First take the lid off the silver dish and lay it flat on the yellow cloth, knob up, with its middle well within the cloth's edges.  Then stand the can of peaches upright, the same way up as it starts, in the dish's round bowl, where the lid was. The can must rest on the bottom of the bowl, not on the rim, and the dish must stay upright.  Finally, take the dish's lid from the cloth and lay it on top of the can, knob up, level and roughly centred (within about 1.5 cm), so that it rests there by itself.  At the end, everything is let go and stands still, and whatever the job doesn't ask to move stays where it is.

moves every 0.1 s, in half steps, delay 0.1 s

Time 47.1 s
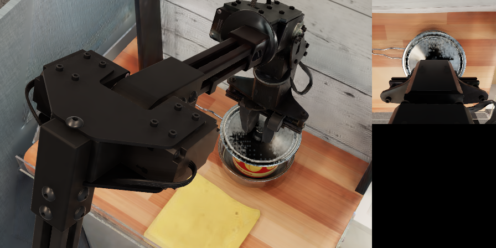C556 R522638342498600498417499556016

hold
R502496502500498500535
R502490502500500500535
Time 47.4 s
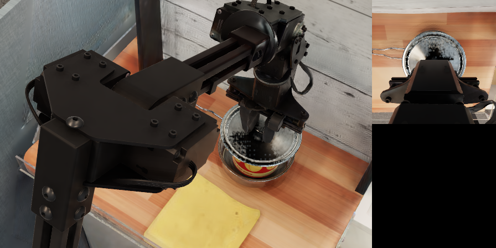C556 R523638342498600498417499555032

R500458500500500500527
R500428500502500500508
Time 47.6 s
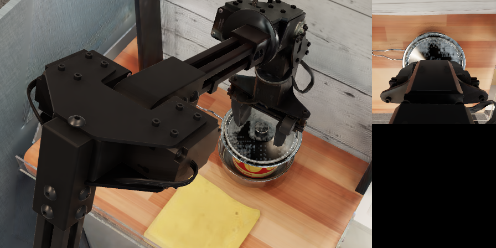C556 R522636342497600496417499555048

R490418485
R481416470
